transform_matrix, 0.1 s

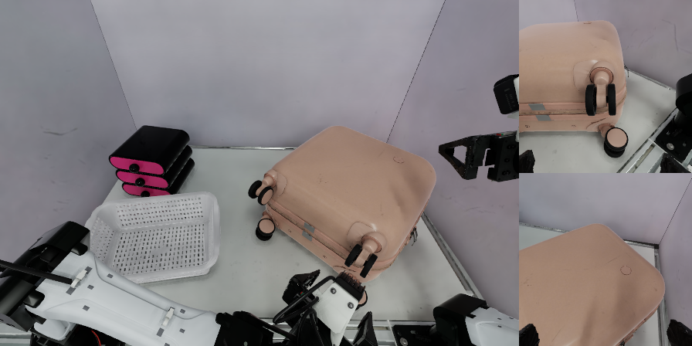R 193 -357 424, 89 18 -42, 22 -98 4, 91. L 10 -127 235, 73 -64 -24, -67 -74 -7, 91. Camera -174 15 670, 75 0 -66, 1 -100 2
right matrix: 0.406 0.218 0.887 0.193 0.125 -0.975 0.182 -0.357 0.905 0.037 -0.423 0.424; gripper: 0.091
left matrix: 0.131 -0.669 0.732 0.010 -0.214 -0.740 -0.638 -0.127 0.968 -0.073 -0.240 0.235; gripper: 0.091

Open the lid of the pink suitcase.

right matrix: 0.406 0.218 0.888 0.193 0.125 -0.975 0.182 -0.357 0.905 0.037 -0.423 0.424
left matrix: 0.149 -0.668 0.729 0.023 -0.162 -0.744 -0.648 -0.149 0.975 -0.022 -0.219 0.213
